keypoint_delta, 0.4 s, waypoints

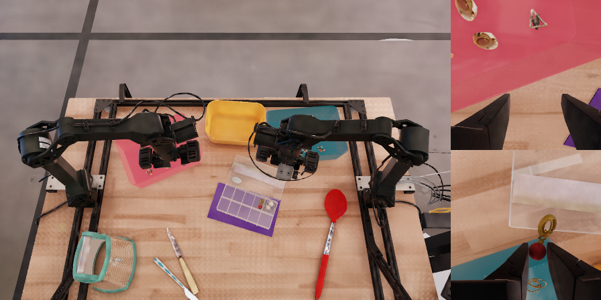R 182 952 385, 1 100 5, -97 0 25, 12. L -155 949 384, 12 99 1, 99 -12 10, 40. Camera 1052, 0 91 41, 100 0 0

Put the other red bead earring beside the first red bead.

R438527427489501495501501485 L408537544475507523479496477
